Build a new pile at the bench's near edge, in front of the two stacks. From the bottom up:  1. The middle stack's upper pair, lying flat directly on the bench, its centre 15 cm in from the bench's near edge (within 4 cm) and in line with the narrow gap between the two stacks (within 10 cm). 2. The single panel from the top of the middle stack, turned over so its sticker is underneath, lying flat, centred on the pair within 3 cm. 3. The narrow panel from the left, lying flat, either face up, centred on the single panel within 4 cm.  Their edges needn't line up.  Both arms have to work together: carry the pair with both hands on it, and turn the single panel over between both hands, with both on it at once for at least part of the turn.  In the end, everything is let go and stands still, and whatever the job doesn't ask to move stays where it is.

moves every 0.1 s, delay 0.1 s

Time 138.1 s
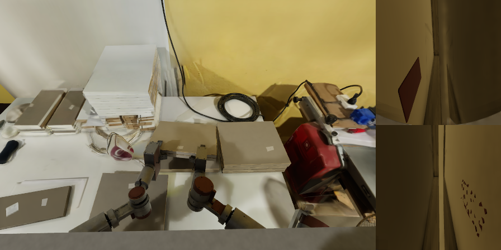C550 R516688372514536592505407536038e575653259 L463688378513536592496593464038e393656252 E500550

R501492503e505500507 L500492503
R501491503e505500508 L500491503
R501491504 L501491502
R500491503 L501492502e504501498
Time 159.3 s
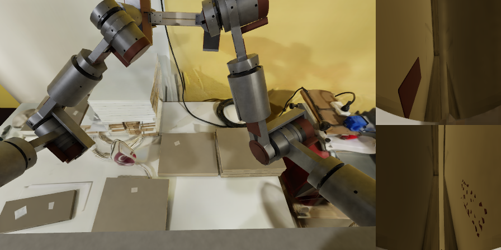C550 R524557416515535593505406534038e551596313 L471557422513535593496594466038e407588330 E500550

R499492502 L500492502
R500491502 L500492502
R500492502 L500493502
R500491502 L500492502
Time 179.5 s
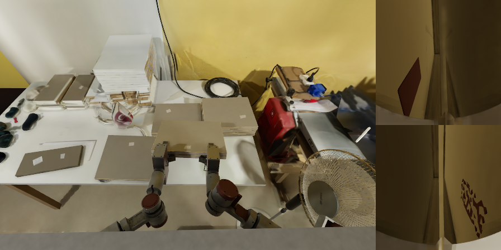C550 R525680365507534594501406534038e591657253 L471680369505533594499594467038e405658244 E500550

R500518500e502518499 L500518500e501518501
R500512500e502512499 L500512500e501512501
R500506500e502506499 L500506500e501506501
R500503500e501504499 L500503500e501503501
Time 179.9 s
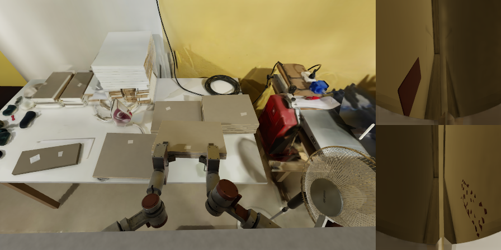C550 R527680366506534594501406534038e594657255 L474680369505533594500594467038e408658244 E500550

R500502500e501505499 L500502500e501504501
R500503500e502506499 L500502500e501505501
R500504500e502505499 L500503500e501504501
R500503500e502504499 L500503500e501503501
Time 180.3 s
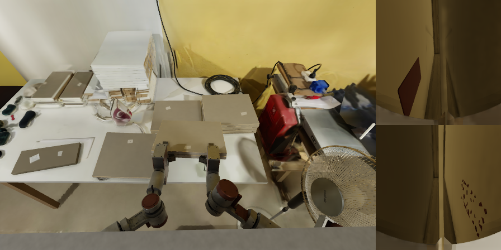C550 R527680366506534594501406534038e594657255 L473680369505533594499594467038e408658244 E500550

R500502500e502505499 L500503500e501504501
R499502500e501506500 L500503500e502505501
R500504500e502505499 L500503500e502504501
R500503500e502504499 L500503500e501503501
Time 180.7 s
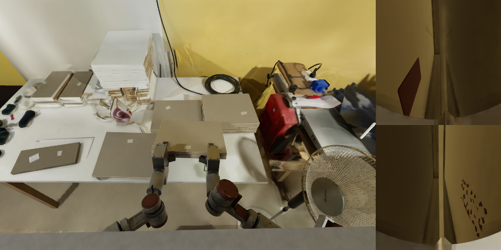C550 R525680371507534594501406534038e592657259 L472681374505533594499594467038e406659249 E500550

R500503500e502505499 L500503500e501504502
R500503500e502506499 L500502500e501505501
R500503500e502505499 L500503500e502504501
R500503500e502503499 L500503500e502503501
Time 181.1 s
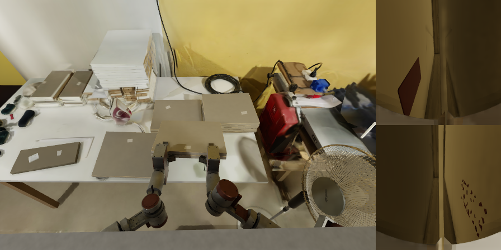C550 R525680371507534594502406534038e592657259 L472681374505533594499594467038e406659249 E500550

R500503500e502504499 L500503500e502504501
R500503500e502505499 L500503500e501505502
R500503500e502506500 L500502500e501506502
R500503500e502505499 L500503500e502505501
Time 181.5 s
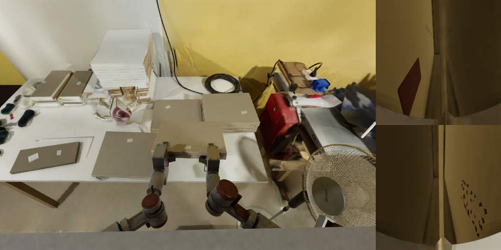C550 R525681371507534594502406534038e592657259 L472681374505533594499594467038e406659249 E500550

R500502500e502504499 L500503501e502503501
Re502504499 L500502500e502503502
Re502504499 Le501503501
Re502504499 Le502503502
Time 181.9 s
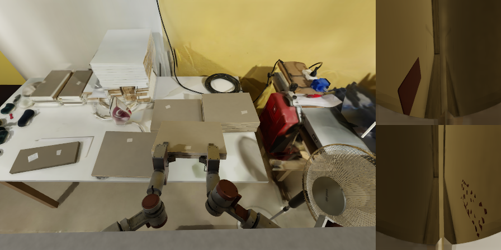C550 R526681371507534594501406534038e592657259 L472681374505533594499594467038e406659249 E500550

Re502504500 Le502503502
Re502504500 Le502503502
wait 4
R502502500500499500490 L502502500500499500490
R503504501 L503503500
R506507501 L506506500
R509509501500499500490 L509508500500499501490
R513512502 L512511499
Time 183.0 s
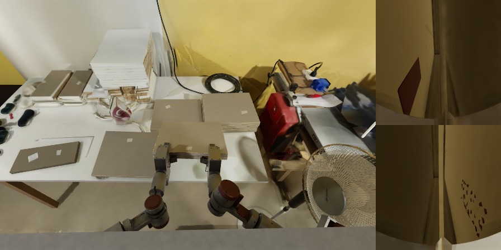C550 R528683371506534594501406534038e594657259 L474683374504533594500594467038e408658249 E500550

R515514502500498499490 L514513499499499501490
R516516502 L515515500
R516516503500498500490 L515515500500499501490
R514517502 L513516500500498501490
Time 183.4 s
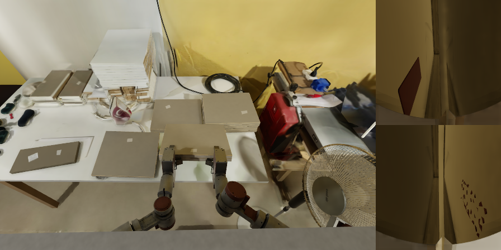C550 R533688372504534594501406534038e600658258 L480689374502534594500594466038e414658251 E500550

R512519502e508501493 L512517500
R510520502500499499490e504501493 L509519500e506498512
R508520502 L507519500500499500490e505498513
R506519501 L506518500
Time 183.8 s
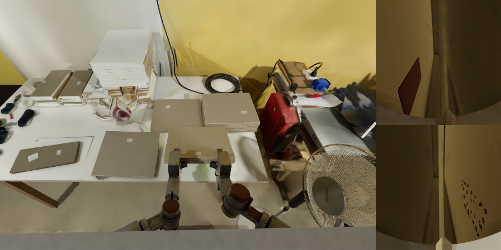C550 R538696373502534594501406534038e604658257 L484696374501534594500594466038e418657255 E500550

R505518501500499500490 L505518500
R504516501 L503516500
R503515501 L503514500
R502512500 L502512500500499500490
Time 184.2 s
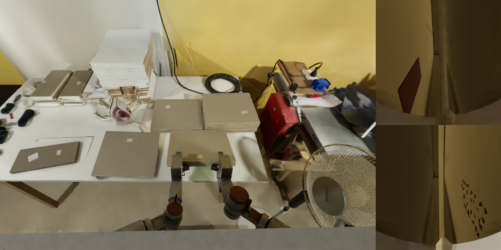C550 R540704374501534594501406534038e605658256 L486703373500534594500594466038e420656258 E500550

R502509500e495501493 L501509501
R501508500e494502493 L500507501
R500508499 L499507500
R501507500501499499490 L499508500501500500490
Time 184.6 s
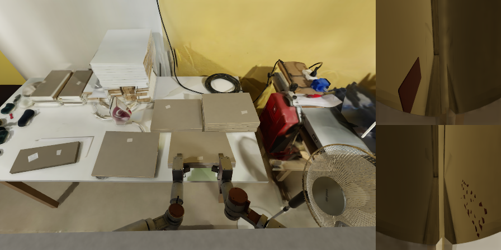C550 R540707374501534594501406534038e603658255 L487707373500534594500594466038e422655260 E500550

R501507500 L500507500
R500508499 L499507499
R500507499501500499490e493501495 L499507499501499501490
R500508499502500500490e492501494 L499508499502499501490
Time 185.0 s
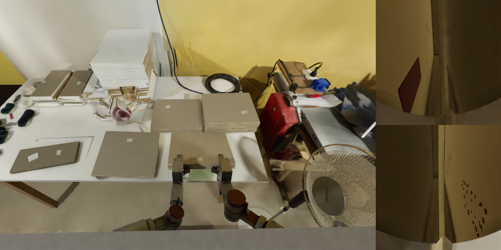C550 R540710374500532595500405532038e602658255 L487710373500532595501595468038e422655261 E500550

R500509498502500500490 L500508499503500501490
R500508497502500499490 L500508498
R501509497503500499490 L499508498503500501490
R501508498 L499508498
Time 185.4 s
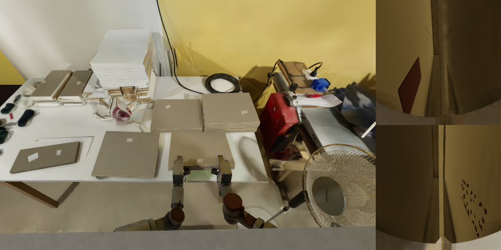C550 R540712373500528596500404528038e600658254 L487712373499528596501596472038e424654264 E500550

R500507498502500499490e491501495 L500506498502500500490
R500506497e490501493 L499506498502500500490
R501505498501500500490 L500505499
R501504499 L500503499
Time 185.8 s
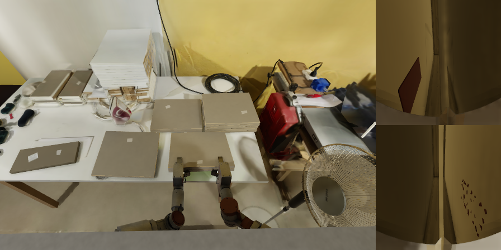C550 R540714373500525597500403525038e598658253 L487714372499525597501597475038e425653266 E500550

R500502499
R500502499 L499502500
R501502499 L499502500
R501502499 L499502499
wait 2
R500501500500500500540
R500501500500500500540
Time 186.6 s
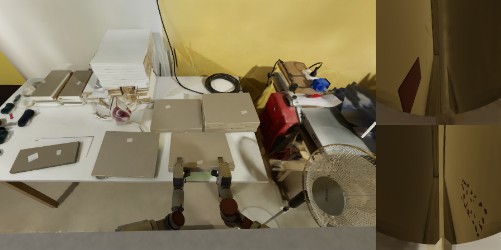C550 R540714373500525597500403525042e597658253 L487714372499525597501597475038e426653266 E500550

R500500500500500500537
R500500500500500500513
hold
hold
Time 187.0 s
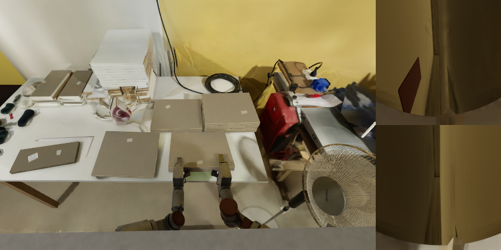C550 R541715373501525597500403525083e597658253 L487714372499525597501597475038e426653266 E500550

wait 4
R500498497496500500500
R500495494491500500500
R501494491488501501500
R501495490487501501500
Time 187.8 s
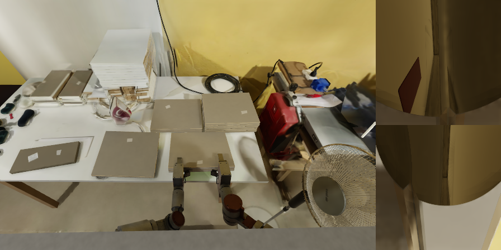C550 R540713371501533594498406533083e598659250 L487714372499525597501597475038e426653266 E500550

R500498494487501502500
R501501498487501502500
R501502499487500501500 Le502501495
R500501499487500501500 Le502501495
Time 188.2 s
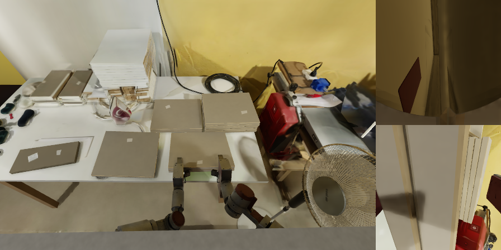C550 R540713368501551586499414551083e599659248 L487714372499525597501597475038e426653266 E500550

R501497501492501501500
R500493501
R500496500 L500501500500500500540
L500501500500500500540
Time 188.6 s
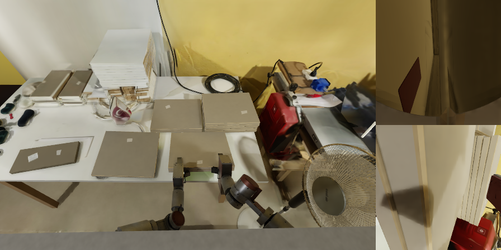C550 R540711369501559581500419559084e600658252 L487714372499525597501597475042e426653265 E500550

L500500500501500500537
R500500500500500500500 L500500500500500500513 B500500500
R500500500 L500500500
hold
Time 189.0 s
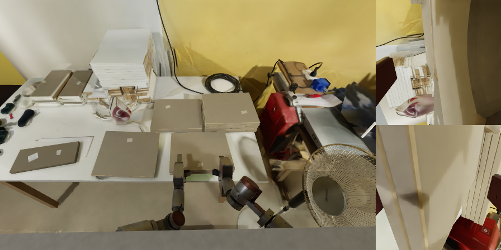C550 R541714367502561579499421561085e600658251 L487713373500524597501597476083e427653265 E500550

hold
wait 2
R500502500
R499503501500499500500
R499505501501498500500
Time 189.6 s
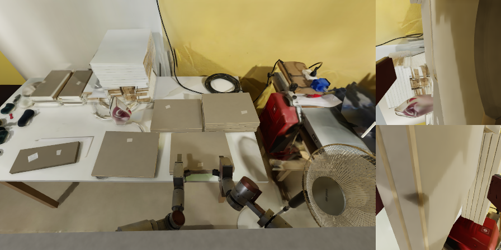C550 R541715367502560580499420560085e600658251 L487714373500525597501597475084e426653265 E500550

R499506501501498500500
R500506504503498500500
R500506508505499500500
R500502506504500500500
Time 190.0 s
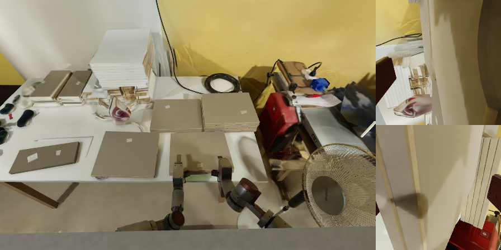C550 R540716368499557582499418557085e601658251 L487715372499525597501597475085e426653265 E500550

R500498503
R500497501
R500496500
R500496500
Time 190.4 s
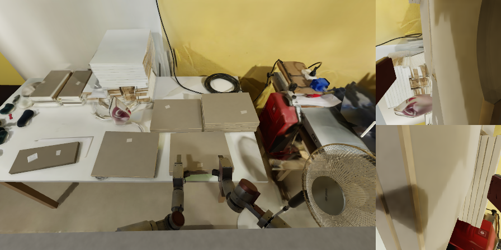C550 R541716369499556583498417556085e601658251 L487715372499525597501597475085e426653265 E500550

R500496500 L500502500
L500504500
L500504501500499500500
L501505501
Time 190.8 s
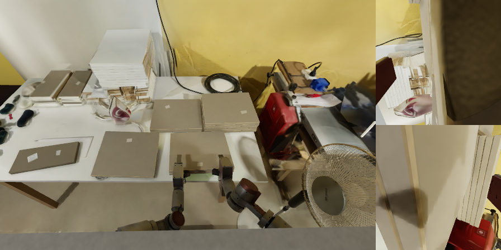C550 R541715369499556583498417556085e601658251 L487715372499525597501597475084e427653265 E500550

L501505501500498500500
L500504497496498500500
L501502494493499499500
L500504491490500499500
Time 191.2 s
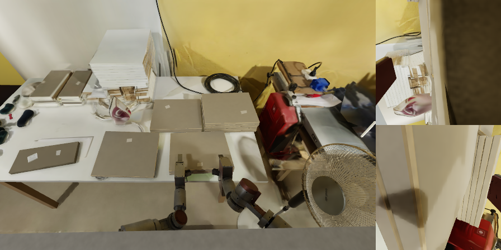C550 R541715369499556583498417556085e601658251 L488715373497528596501596472084e429652265 E500550

L499505490487500500500
L499504492486500499500
L500505495486500498500
R500502500 L500503497489499498500e496501502
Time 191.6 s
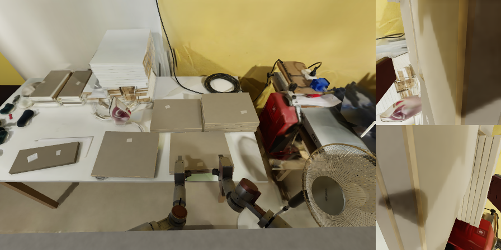C550 R541715369499556583498417556085e601658251 L487716370498545589501589455084e427654257 E500550

R500502500 L500501498492499499500e494501508
R500502500 L499498500496500500500
R500503500 L500496500
R500505500 L499500499
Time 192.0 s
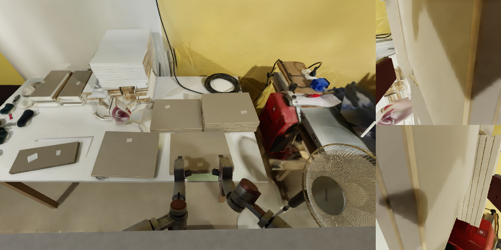C550 R541716369499556583498417556085e601658251 L488716368498554584503584446084e426655257 E500550

R500507500 L500504499e495500508
R500508499 L500506499e495500510
R500508499 L499507500
R501508499 L500507500
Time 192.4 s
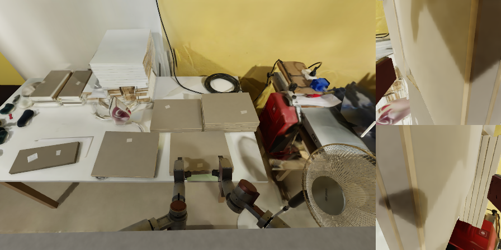C550 R541718369499556583499417556085e601658251 L488718367498555584503584445084e425655259 E500550

R501507499 L500507500
R500504499 L500504500
hold
hold
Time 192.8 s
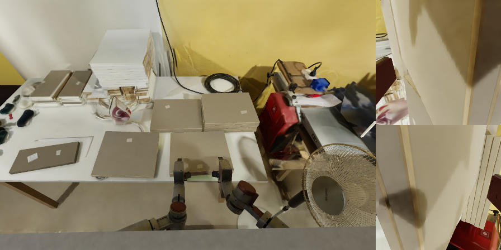C550 R541720369499556583498417556085e600658251 L487721367498555584503584446084e425655259 E500550

hold
R500501499 L499501499
R500502498 L500501498
R500502497 L500502497
R500503495 L500503495
R500503494 L500503494
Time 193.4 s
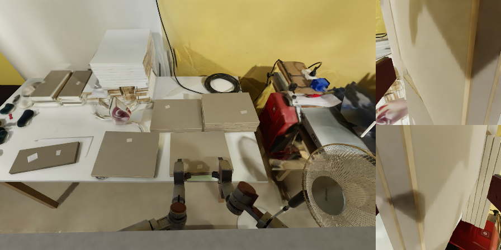C550 R541720368499555583499417555085e600659250 L487721366498555584503584446084e425655259 E500550

R501503494 L500502494
R501501494 L500501494
R500501493 L500500494
R500501493 L500500493
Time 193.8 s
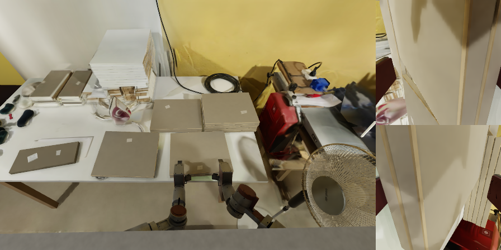C550 R541721365499555583499417555084e601659248 L487721364498555584503584446084e424655257 E500550

R500501493 L500501493
R501501492 L500501492
R501501491 L500500492
R501501489 L500499490
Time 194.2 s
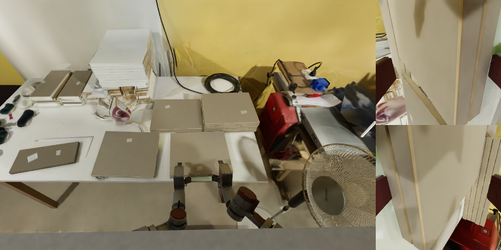C550 R540720363499555584499416555084e601659246 L487721361498554584503584446085e424656255 E500550

R501500487 L501499487
R501501489 L500500489
R501501492 L500501492
R501501496 L500501496
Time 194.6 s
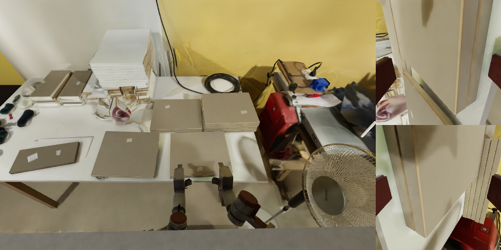C550 R540719360498555584499416555084e602659243 L488720358498554584503584446084e423656252 E500550

R500502498
hold
hold
R500497497 L499497497
R500493495 L498493495
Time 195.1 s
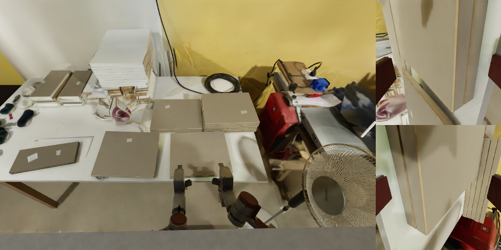C550 R540718359499554584499416554084e602659242 L488720357498554584503584446084e423656251 E500550

R497486491499501501500 L496486491499499499500
R495481488498502501500 L493480487498498498500
R487482489494506506500 L482481487494494494500
R479484491490510511500 L472484489490491489500
